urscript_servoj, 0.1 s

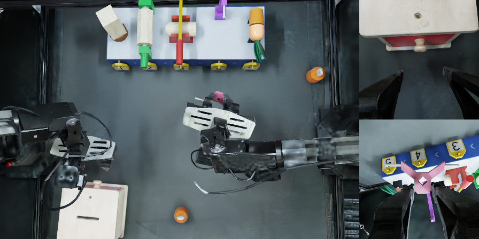R joints 4 10 9 -37 80 -60, 105 -89 163, 60 -5 -80, 23 97 11, 23. L joints 13 -10 46 144 -70 -55, -66 238 86, -57 5 -82, 7 100 1, 57. Camera -5 -37 868, 8 6 -99, 0 -100 -6
servoj([0.0669, 0.1660, 0.1603, -0.6482, 1.3947, -1.0504]) # right
rq_move(159) # right
servoj([0.2268, -0.1696, 0.8039, 2.5142, -1.2138, -0.9600]) # left
rq_move(17) # left

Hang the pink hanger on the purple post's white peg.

servoj([-0.0031, 0.1729, 0.2085, -0.9289, 1.4008, -1.1320]) # right
rq_move(203) # right
rq_move(15) # left
